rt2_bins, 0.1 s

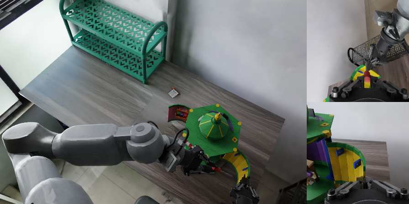R 450 -104 140, 85 14 -50, 17 -99 0, 4. L 355 12 297, 38 -68 -63, -81 8 -58, 14. Camera 62 53 1073, 43 28 -86, 54 -84 0

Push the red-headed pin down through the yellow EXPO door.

0 128 128 128 128 128 128 255 130 127 129 137 125 118 255
